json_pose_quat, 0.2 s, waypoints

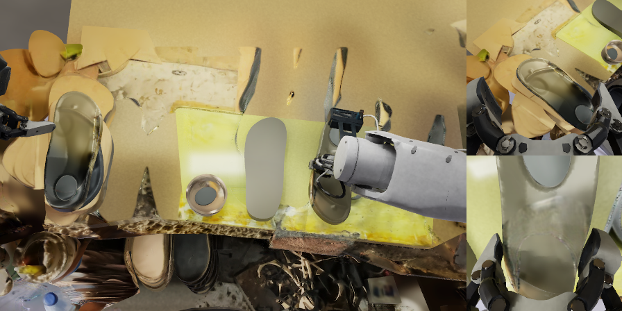R 468 -252 22, 33 -6 -94, -19 -98 0, 98. L 503 324 252, 55 -61 -56, -74 -67 0, 121. Camera 144 29 868, 39 -6 -92, -2 -100 6
{"right": {"position": [0.468, -0.252, 0.022], "rotation": [0.015, 0.981, -0.096, 0.169], "gripper": 0.098}, "left": {"position": [0.503, 0.324, 0.252], "rotation": [0.191, 0.808, -0.360, 0.427], "gripper": 0.121}}

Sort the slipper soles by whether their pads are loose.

{"right": {"position": [0.464, -0.231, 0.053], "rotation": [-0.008, 0.978, -0.135, 0.159], "gripper": 0.060}, "left": {"gripper": 0.122}}
